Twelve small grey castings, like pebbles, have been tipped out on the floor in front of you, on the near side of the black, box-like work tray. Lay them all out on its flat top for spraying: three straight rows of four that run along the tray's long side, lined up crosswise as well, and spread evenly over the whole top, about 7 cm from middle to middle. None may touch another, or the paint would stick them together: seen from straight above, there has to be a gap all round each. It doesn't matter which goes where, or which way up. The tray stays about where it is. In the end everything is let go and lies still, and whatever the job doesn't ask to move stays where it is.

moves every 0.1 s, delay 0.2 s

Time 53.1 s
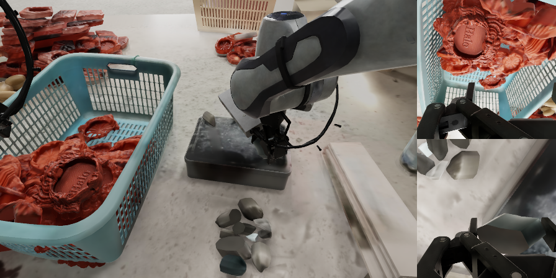C541 R536633386502600502462499593075e569511285 L415574334496588547400500493088e438531186

R479511548497495503490
R482512539497495503490
R481514541497495503490
R479516544498495504490
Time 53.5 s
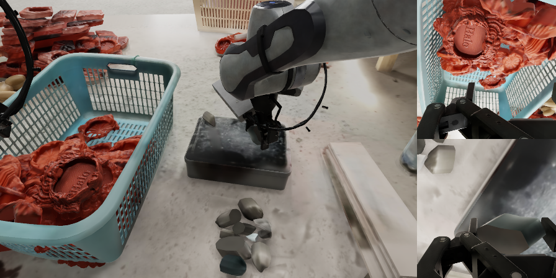C541 R533632396503600502460499592075e564515291 L415574334496588547400500493088e438531186

R476517549498494504490
R479517539498495504490
R479518541497495504490
R478519543497494505490
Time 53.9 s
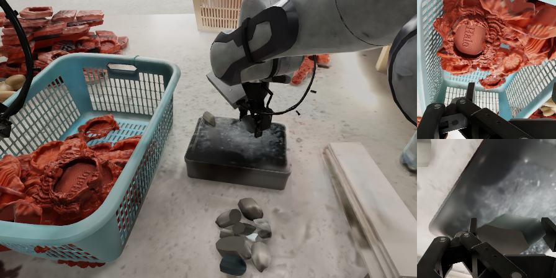C541 R530631407504600502457500590075e559521298 L415574334496588547400500493088e438531186

R476518547497493505490
R475521552498493505490
R475525553498492505490
R476526544498493505490
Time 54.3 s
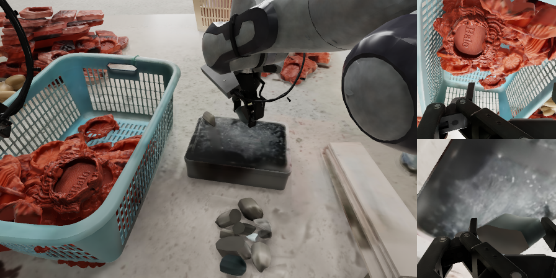C541 R527631418505600502454501589075e556529306 L415574334496588547400500493088e438531186

R478534536497493505490
R480538528497493506490
R482539522497493506490
R484534516497494506490
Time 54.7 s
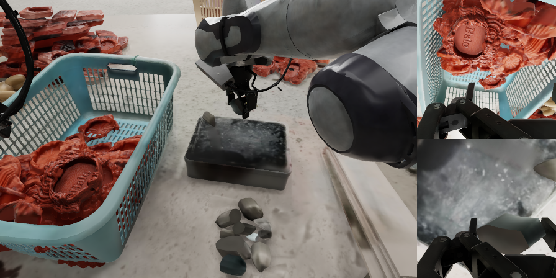C541 R524633429506600502450501587075e553539315 L415574334496588547400500493088e438531186

R486532510497495507490
R486529506497496507490
R487528504497497507490
R487528503498497507490
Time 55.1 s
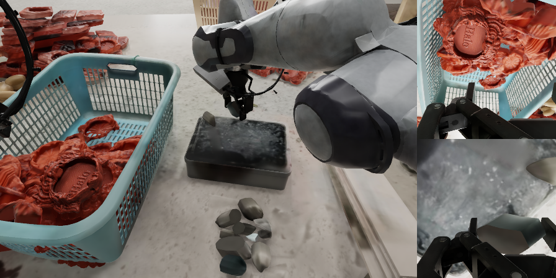C541 R522639433506600502448502585075e553546319 L415574334496588547400500493088e438531186

R488527503498497507490
R488528502498497507490
R488528503498497507490
R488528504499497507490
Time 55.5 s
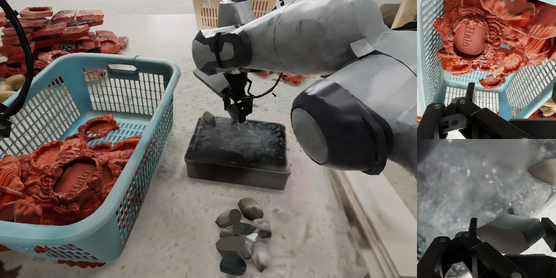C541 R522642433506600501447502585075e552548320 L415574334496588547400500493088e438531186

R488526504499497507490
R488524505499497507490
R488521504499497508490
R488520505499497508490
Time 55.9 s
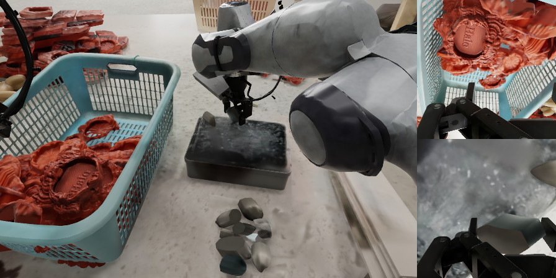C541 R522644433507600501447503585075e552549320 L415574334496588547400500493088e438531186

R488520505499498508490
R488520504499498507490
R490518504499498506490
R493513504500498504490
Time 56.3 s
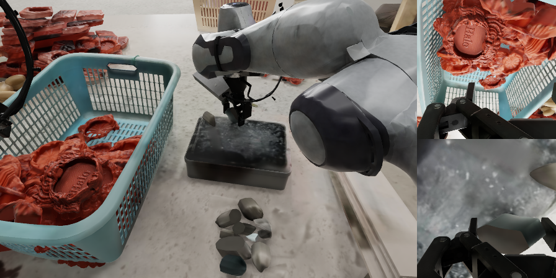C541 R521645433504600500447502584075e552550321 L415574334496588547400500493088e438531186

R496506502
R498500501
R498498499
R499498498
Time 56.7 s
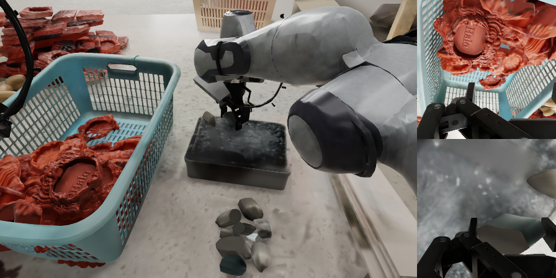C541 R519649435500600500445500583075e553553323 L415574334496588547400500493088e438531186

R500498498
R501498498
R501498498
R501498498
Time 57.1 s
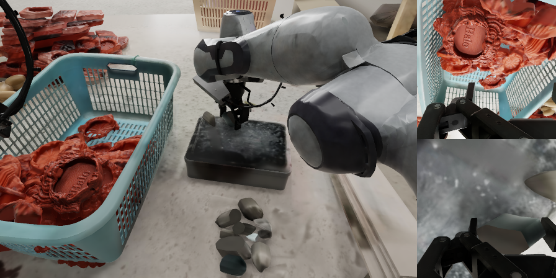C541 R519649435500600500445500583075e553553323 L415574334496588547400500493088e438531186

R501498498
R501498498
R501498498
R501499498500501499514
R501499498500501499514
R501499498500501499514
R501499498500501499508
R502500498
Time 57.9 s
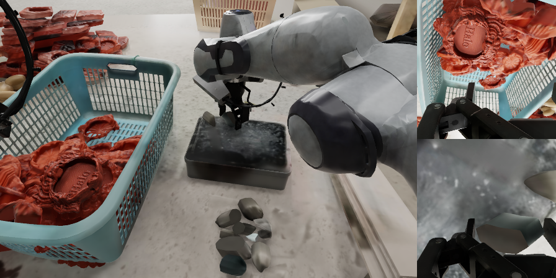C541 R519649435500600500445500583085e553553323 L415574334496588547400500493088e438531186

R502501497
R502501498
R502501498
hold
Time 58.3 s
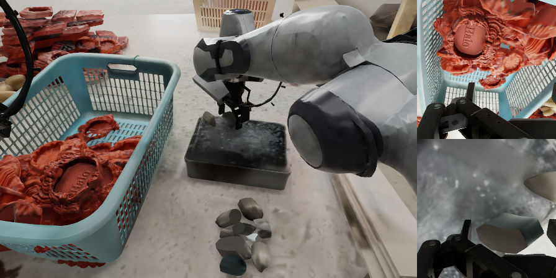C541 R519649435500600500445500583088e553552322 L415574334496588547400500493088e438531186

hold
hold
R501491501
R500483501
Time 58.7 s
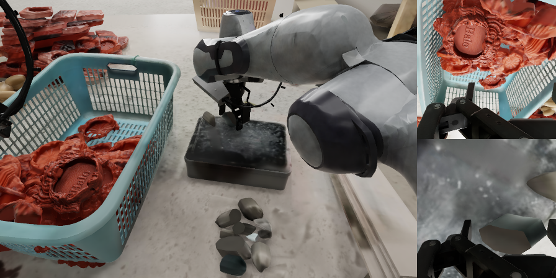C541 R519649434500600500446500584088e552552322 L415574334496588547400500493088e438531186

R500470501
R500461500
R501459494499491499500
R502460491498483499500
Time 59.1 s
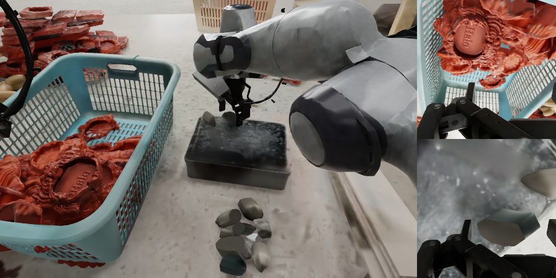C541 R519644435500600501446499584088e553550321 L415574334496588547400500493088e438531186

R505473477498477498500
R509486463499474498500
R509496462499478498500
R508503456499479498500
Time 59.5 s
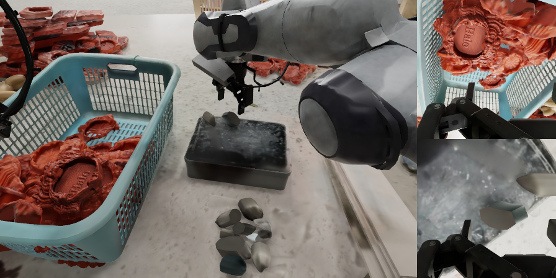C541 R519633432499600501436499577088e554544318 L415574334496588547400500493088e438531186

R507505452500480499500
R507506449500479499500
R508506447500479499500
R509505446501478499500
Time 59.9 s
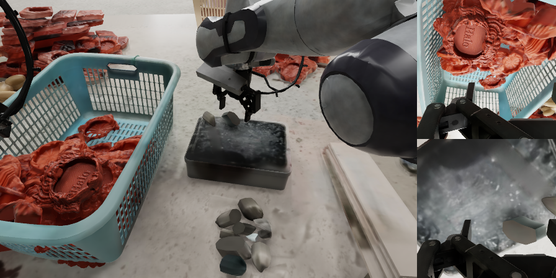C541 R521634421499600499423500564088e555534311 L415574334496588547400500493088e438531186

R508503447501478499500
R506500462501483499500
R506500463501483500500
R506500463502482500500
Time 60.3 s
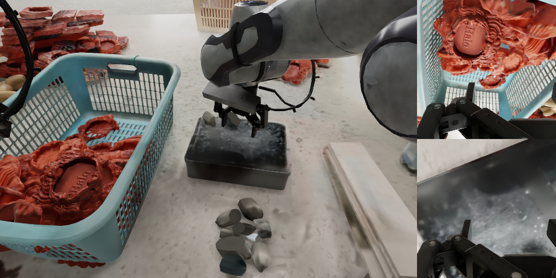C541 R523637406500600498413501549088e559524302 L415574334496588547400500493088e438531186

R507502459502480500500
R506500469502484499500
R506500467502489499500
R505499467503493499500
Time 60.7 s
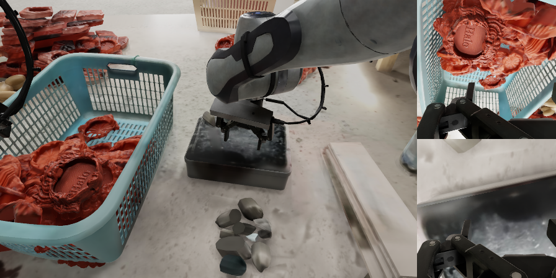C541 R525639394499600498407500537088e562518296 L415574334496588547400500493088e438531186

R506501462503494499500
R504500472503495499500
R505502471502497500500
R504505472502498500500
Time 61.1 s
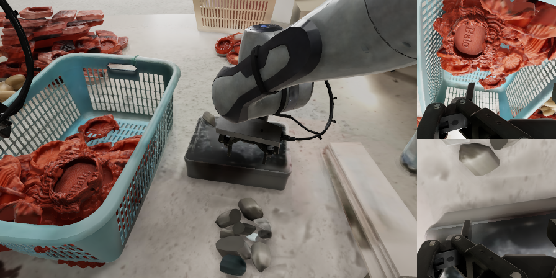C541 R527641382500600498405501531088e565514290 L415574334496588547400500493088e438531186

R505507472503498499500
R502504480503498499500
R501505485503498499500
R500505490503499499500
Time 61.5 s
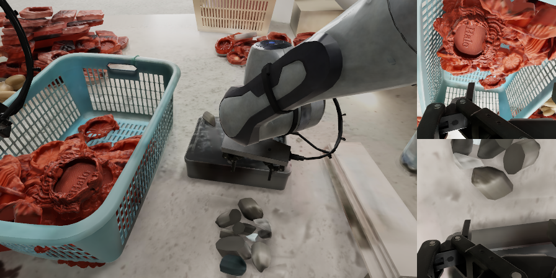C541 R529645372500600497405500530088e568511285 L415574334496588547400500493088e438531186

R500505493503499499500
R500505495503499499500
R498502498503499499500
R498501502503498500500
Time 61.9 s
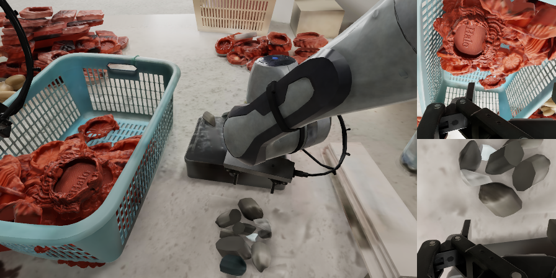C541 R530649366500600498405501530088e569510283 L415574334496588547400500493088e438531186

R497500504503498500500
R497500505503498500500
R497501505
R496501505
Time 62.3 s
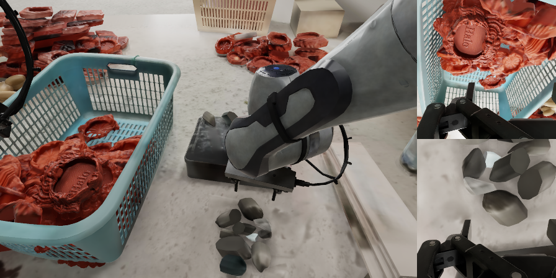C541 R531651363500600498405501530088e569510283 L415574334496588547400500493088e438531186

R496500506
R495498508
R495497510
R494496511
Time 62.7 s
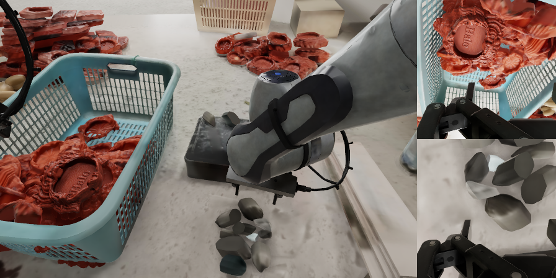C541 R531653362500600498405500530088e569510283 L415574334496588547400500493088e438531186

R494495511
R494495511
R496496510
R498497509
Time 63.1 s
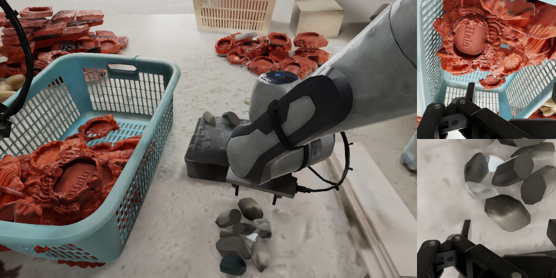C541 R531653362500600499404500530088e569510283 L415574334496588547400500493088e438531186

R500498508
R502500505
R502501502
R501502500
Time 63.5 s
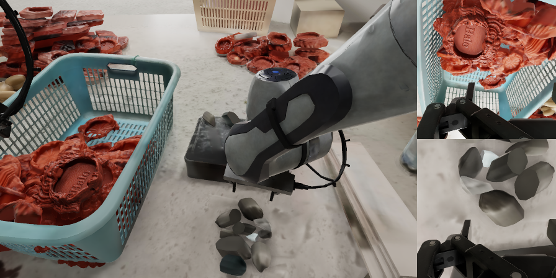C541 R529651364499600501404499528088e569510283 L415574334496588547400500493088e438531186

R500503499
R500503499
R500502499
hold
hold
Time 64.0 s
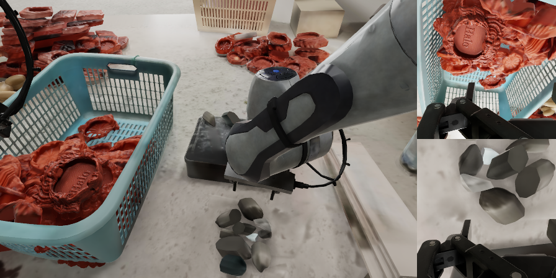C541 R530652364500600501404499529088e569510283 L415574334496588547400500493088e438531186

hold
hold
hold
hold
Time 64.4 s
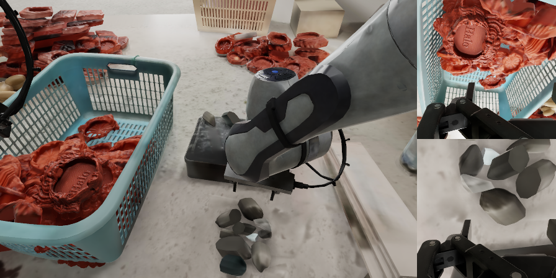C541 R530652364500600500404500529088e569510284 L415574334496588547400500493088e438531186

hold
R500508498500505500500
R499515497500510500500
R499524497500509500500
R498530498500506500500
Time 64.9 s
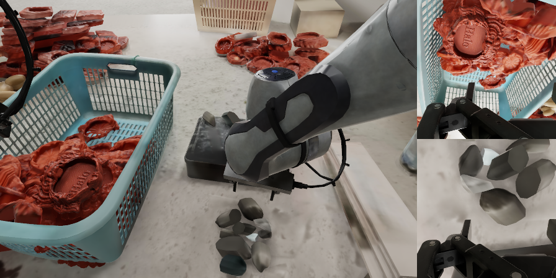C541 R530652364500600500405500531088e568511284 L415574334496588547400500493088e438531186

R497533499501503501500
R496533500
R495529501501502502500
R495525502501502503500
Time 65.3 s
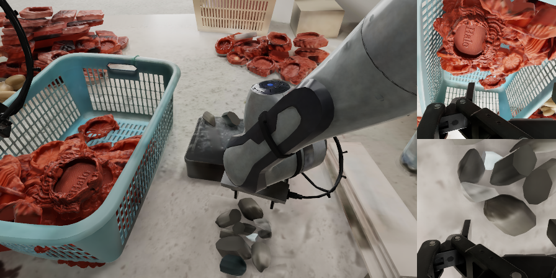C541 R531660363503600499407503536088e565513288 L415574334496588547400500493088e438531186

R495520503501502503500
R495516504501501504500
R496511504501501504500
R497508503501501504500
